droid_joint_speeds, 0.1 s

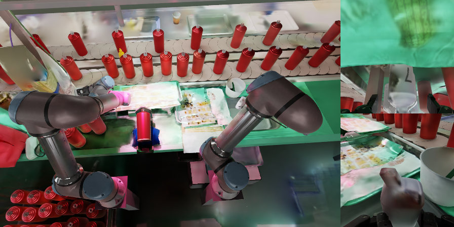R joints 29 -67 115 -109 -45 51, 485 -518 47, 44 65 -62, 83 -56 0, 44. L joints 79 -67 114 -125 -36 -104, 557 558 96, 4 83 -56, -100 4 0, 78. Camera -171 -8 1072, 52 -2 -86, -6 -100 -1

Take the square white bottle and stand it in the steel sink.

[0.00, 0.11, 0.02, -0.13, 0.00, 0.00, 0.95, 0.00, 0.00, 0.00, 0.00, 0.00, 0.00, 0.11]
